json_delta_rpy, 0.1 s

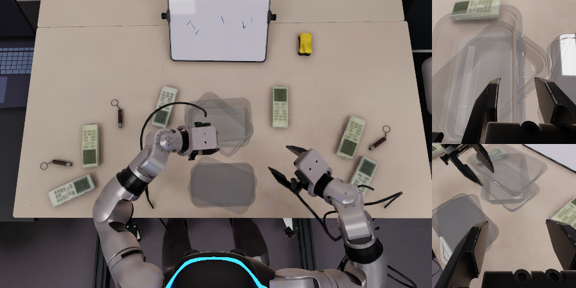R 259 -154 147, 58 63 -52, 73 -68 -1, 60. L 320 -2 89, 15 -70 -70, -99 -5 -16, 37. Camera 153 -13 846, 21 1 -98, -2 -100 -2

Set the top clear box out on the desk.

{"left": {"grip": 0.41}}
